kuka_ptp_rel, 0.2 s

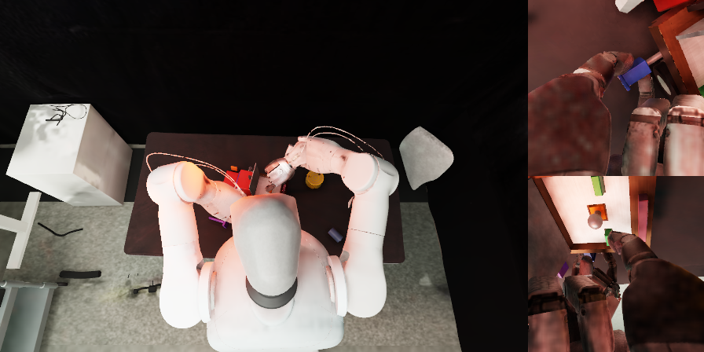R joints 115 -14 -56 76 -114 -56 40, 408 -37 137, 10 23 -97, 32 -93 -18, 29, tips -53 -74 197, -50 -112 198, -28 -77 96, -8 -81 90, 9 -89 81. L joints 121 -7 -67 113 -133 -5 -17, 339 44 45, 53 16 -84, 3 -98 -17, 13, tips -47 83 191, -49 107 193, -29 79 95, -10 81 92, 9 88 82. Camera -14 21 1248, 38 -2 -92, -5 -100 0

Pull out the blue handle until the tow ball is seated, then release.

R: PTP_REL {A1 -0.38, A2 -1.20, A3 -0.06, A4 0.73, A5 2.99, A6 2.05, A7 -1.26}
R: GRIP(30.8)
L: PTP_REL {A1 -0.04, A2 -0.05, A3 0.11, A4 0.06, A5 0.47, A6 0.41, A7 -0.14}
L: GRIP(33.1)
L: SET_thumb({thumb_x -4.4, thumb_y -8.3, thumb_z 3.8})
L: SET_index({index_x -2.0, index_y 5.2, index_z 1.9})
